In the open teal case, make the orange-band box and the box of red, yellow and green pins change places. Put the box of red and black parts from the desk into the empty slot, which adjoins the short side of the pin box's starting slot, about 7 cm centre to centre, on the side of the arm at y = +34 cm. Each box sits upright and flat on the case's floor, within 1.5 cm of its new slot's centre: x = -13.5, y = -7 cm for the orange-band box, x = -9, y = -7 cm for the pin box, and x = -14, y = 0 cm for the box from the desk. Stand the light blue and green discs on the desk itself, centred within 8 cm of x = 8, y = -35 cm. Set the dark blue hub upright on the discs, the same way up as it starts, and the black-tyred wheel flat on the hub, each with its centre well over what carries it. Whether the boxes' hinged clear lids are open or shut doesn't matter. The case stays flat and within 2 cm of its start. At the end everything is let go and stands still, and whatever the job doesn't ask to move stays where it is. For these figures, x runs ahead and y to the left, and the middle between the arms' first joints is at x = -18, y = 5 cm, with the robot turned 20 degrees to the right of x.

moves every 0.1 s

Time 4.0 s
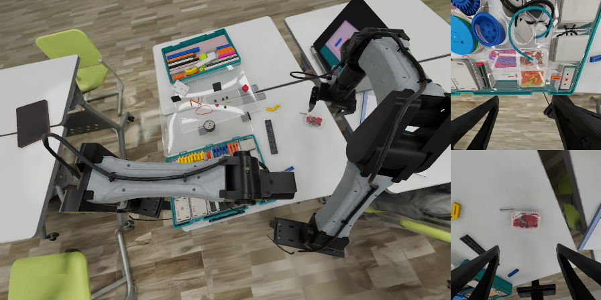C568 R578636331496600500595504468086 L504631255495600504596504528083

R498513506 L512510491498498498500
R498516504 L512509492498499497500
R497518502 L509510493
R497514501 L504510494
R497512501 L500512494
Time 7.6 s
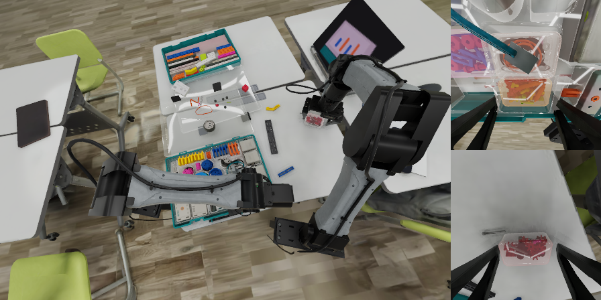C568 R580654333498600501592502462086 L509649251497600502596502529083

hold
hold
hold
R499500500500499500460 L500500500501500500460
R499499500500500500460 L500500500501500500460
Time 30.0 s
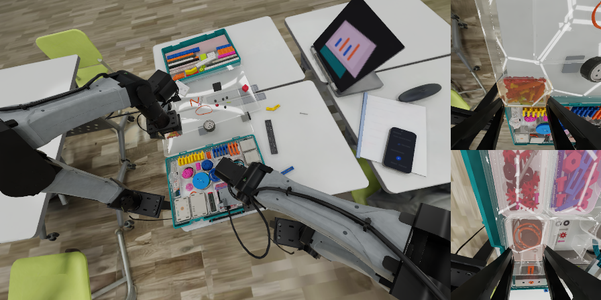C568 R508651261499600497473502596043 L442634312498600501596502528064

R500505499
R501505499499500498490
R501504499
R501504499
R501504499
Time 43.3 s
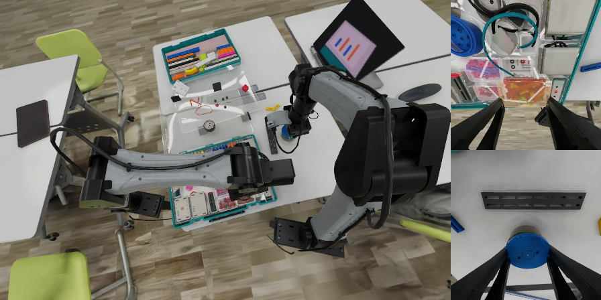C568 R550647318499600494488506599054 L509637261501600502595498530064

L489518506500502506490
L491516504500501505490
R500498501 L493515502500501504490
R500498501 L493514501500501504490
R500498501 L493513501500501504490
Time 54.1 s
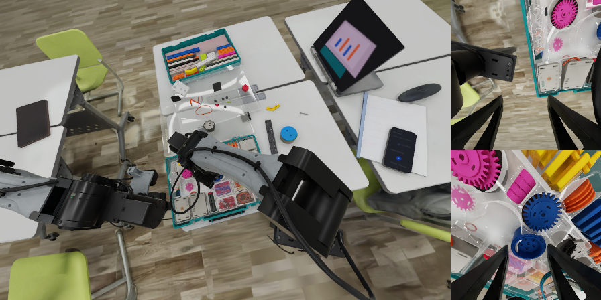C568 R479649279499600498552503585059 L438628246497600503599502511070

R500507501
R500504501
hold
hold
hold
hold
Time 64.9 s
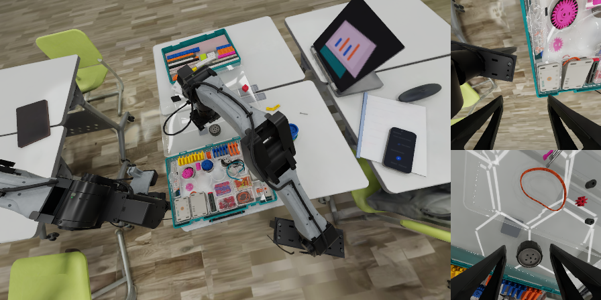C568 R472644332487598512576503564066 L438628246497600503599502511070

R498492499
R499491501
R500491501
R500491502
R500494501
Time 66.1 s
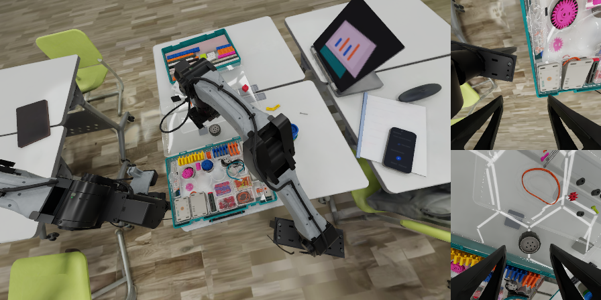C568 R474637329489599510577502564066 L438628246497600503599502511070

R522502491493502494500
R515508492494500496500
R510509495496500497500
R505506498
R502506499500499500500
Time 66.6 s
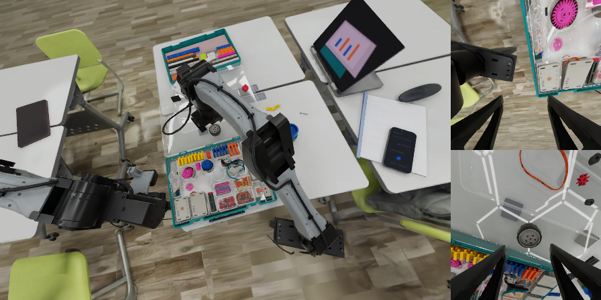C568 R476640326493600504577503564066 L438628246497600503599502511070

R499506499
R500504499
R502502500
R502501500
R502501500
R502501500
R502501500
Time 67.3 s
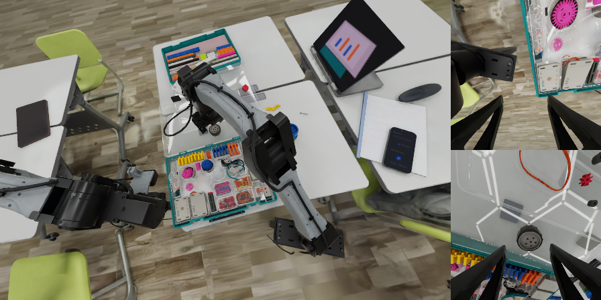C568 R476642326493600505577503564066 L438628246497600503599502511070

hold
hold
hold
hold
hold
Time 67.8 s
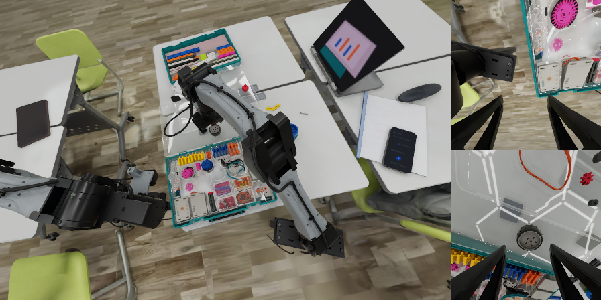C568 R477642326493600505577503564066 L438628246497600503599502511070

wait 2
R507504504
R512508507500501500500
R514509507500502500500
R513510506
R509510504
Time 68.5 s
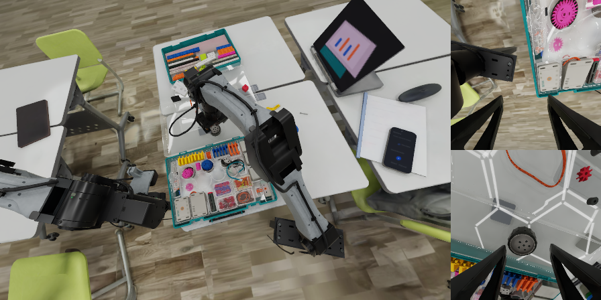C568 R479645328492600506578502563066 L438628246497600503599502511070

R504508501
R500506499
R498504498499499500500
R495504498
R494505497500498500500
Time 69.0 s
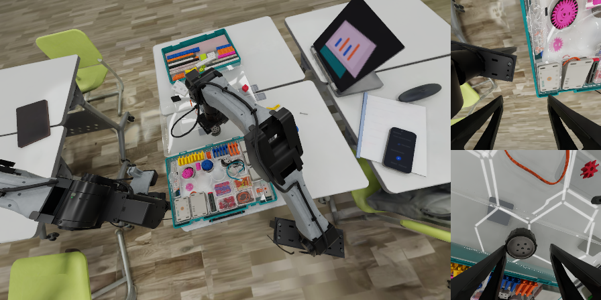C568 R480647328492600506578502563066 L438628246497600503599502511070

R493507497
R495507496
R496505495
R496504496
R496503497
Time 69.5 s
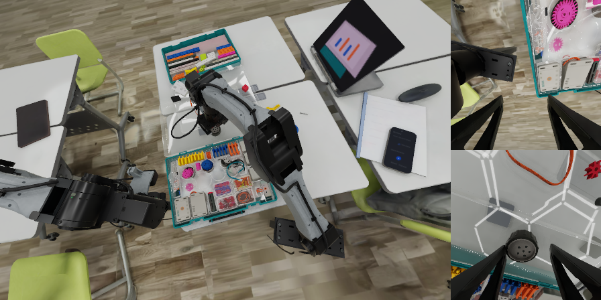C568 R479648328492600506578502563066 L438628246497600503599502511070

R496503497
R496502497
R498502498
R499503500
R500502501
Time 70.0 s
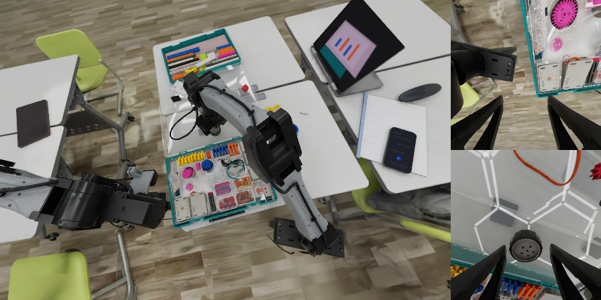C568 R478648327492600506577502564066 L438628246497600503599502511070

R500502501
R500502501
R500502501
R500502501
R500502501
hold
R500502500
R501503500
R501503500
R501503499
R501503499
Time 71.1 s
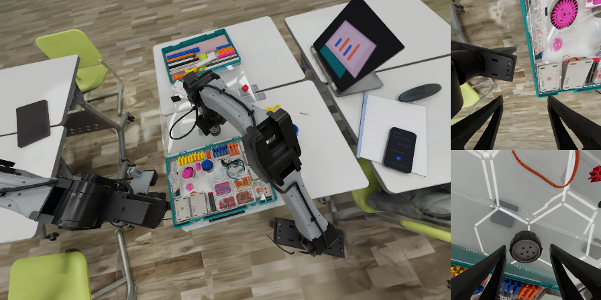C568 R478648327492599506577502564066 L438628246497600503599502511070

R501502499
R501502499
R501502499
R501502499
R501502499
R501502499
R501502499499499500460
R501502499499499500460
R501502499499499499460
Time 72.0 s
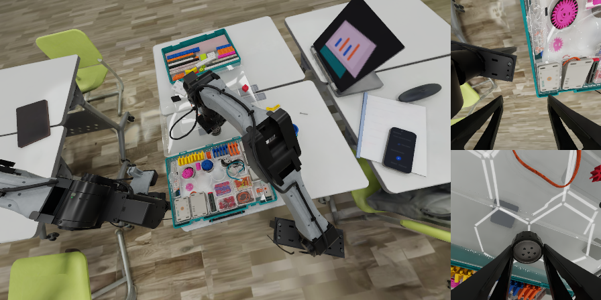C568 R478648327492599506577503564046 L438628246497600503599502511070

R501501500499499500460
R500500501500499500460
R499493502501499501490
R497485504502499501490
R497479504
R496474506503500502490
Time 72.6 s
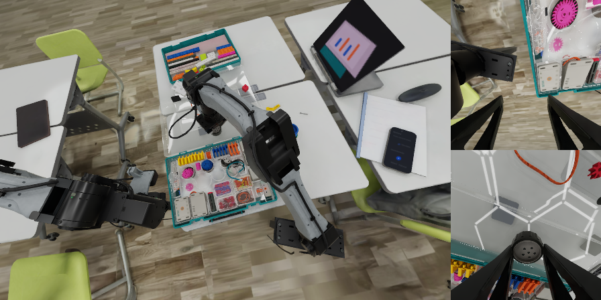C568 R478646327493600504577503564046 L438628246497600503599502511070

R501455505506503505490
R505439504508506506490
R518447501506509505490
R527452502508511506490
R538462501507513505490
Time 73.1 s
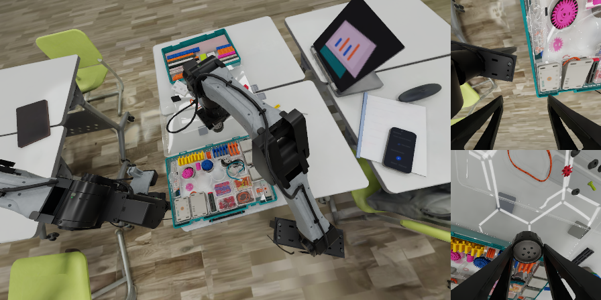C568 R483635325492599506580503560046 L438628246497600503599502511070

R544472499504514503490
R544478498503513502490
R542478498504512502490
R542476498505512503490
R541475498506512503490
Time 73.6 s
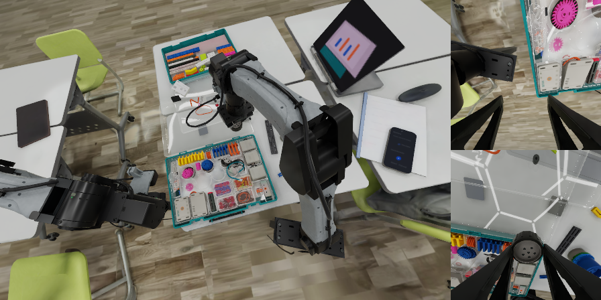C568 R501633323493600506588503547046 L438628246497600503599502511070

R542475498506511503490
R542477498506511502490
R542478498505511502490
R542479497505511502490
R542480497505511502490
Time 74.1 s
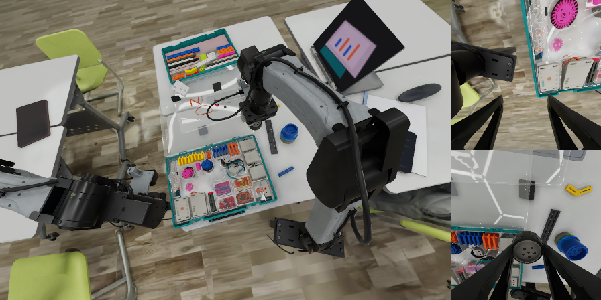C568 R519630322494600507594503534046 L438628246497600503599502511070

R541480497506510501490
R540479497506510501490
R541480496506509501490
R542480496505509501490
R542481496505508501490
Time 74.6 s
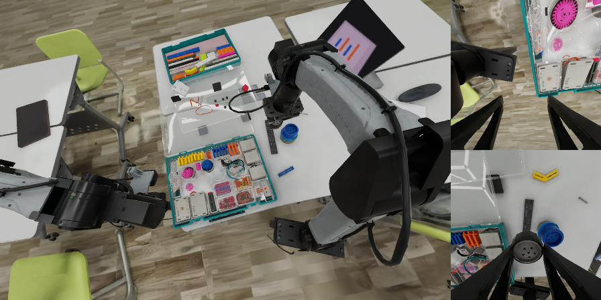C568 R536627321495599509598503519046 L438628246497600503599502511070

R540483495505508500490
R539485493504508500490
R532489494504506500490
R526493495504504500490
R515500496504502500490
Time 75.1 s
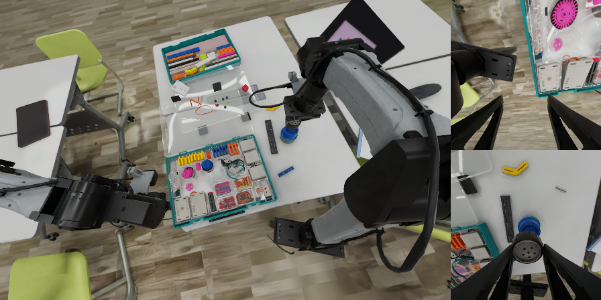C568 R549627319497599510600503509046 L438628246497600503599502511070

R508503499505500500490
R503504499505500500490
R501503499505500500490
R500502498503500500490
R499501498
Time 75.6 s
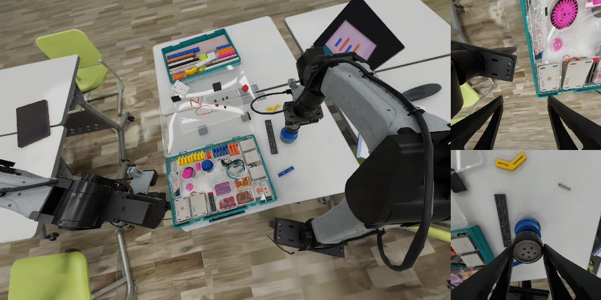C568 R550633319497599510600502509046 L438628246498600503599502511070

R499500500502500500490
R499501499
R499502500501500500490
R499505499
R499507500499501500490
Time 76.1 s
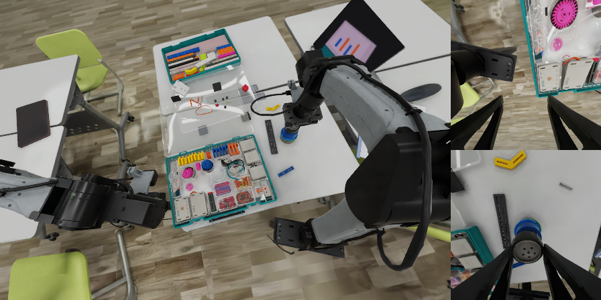C568 R550634319497599510600502509046 L438628246498600503599502511070

R499507499
R499504500
hold
hold
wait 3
R499500499501500500517
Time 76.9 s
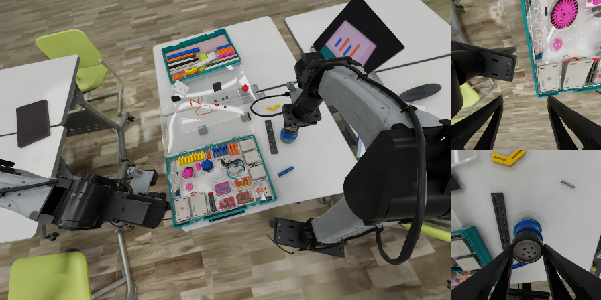C568 R550636319497600508600502509047 L438628246498600503599502511070

R499500499501500500517
R499500499501500500515
R499497500
R499496501
R499496501
R499487503503500500500
R499478505504500501500
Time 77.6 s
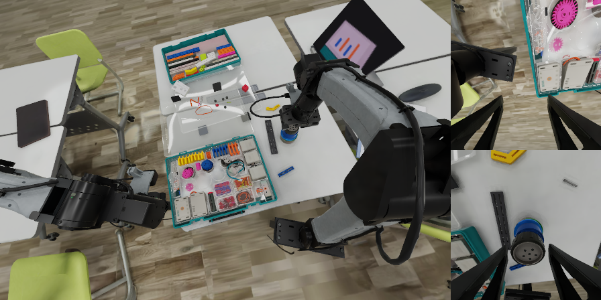C568 R550637318497600508600502509062 L438628246498600503599502511070

R500467505506500501500
R500457507508500501500
R500452505509500501500
R501453502508500500500
R501462497505500500500
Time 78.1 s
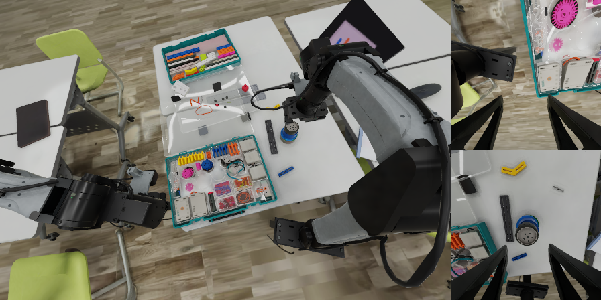C568 R550624317497599512600502509062 L438628246498600503599502511070

R501470494503500500500
R501480493501500500500
R501485494
R501488495501500500500
R501489493
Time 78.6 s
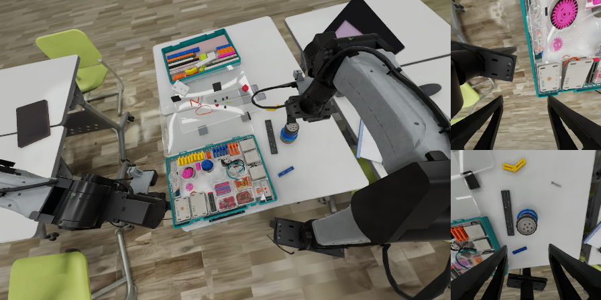C568 R550621314497599510600502509062 L438628246498600503599502511070

R501491492500500500500
R501493490499500500500
R501495492
R501496494
R501497495
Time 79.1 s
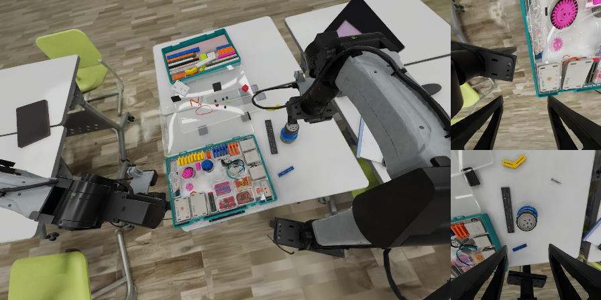C568 R550620313497599510600502509062 L438628246498600503599502511070

R501497495
R501497495
R501497496
R500498498
hold
hold
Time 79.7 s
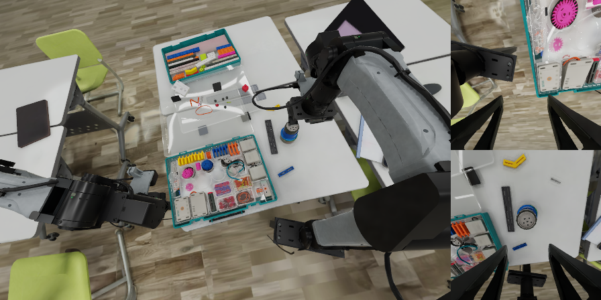C568 R550619312497599510600502509062 L438628246498600503599502511070

hold
hold
hold
hold
hold
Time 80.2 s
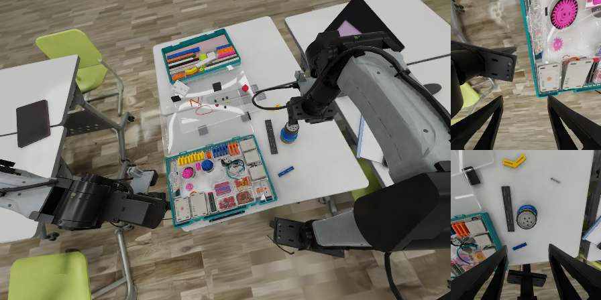C568 R550619312497599510600502509062 L438628246498600503599502511070

hold
hold
hold
hold
hold
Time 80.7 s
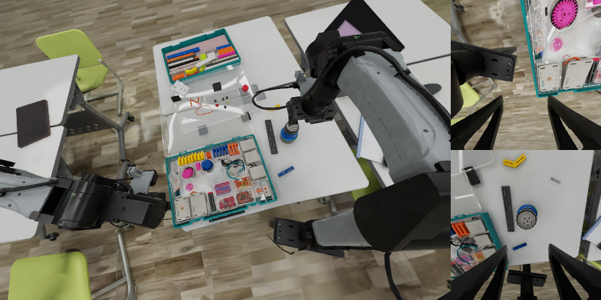C568 R550619312497599510600502509062 L438628246498600503599502511070

done
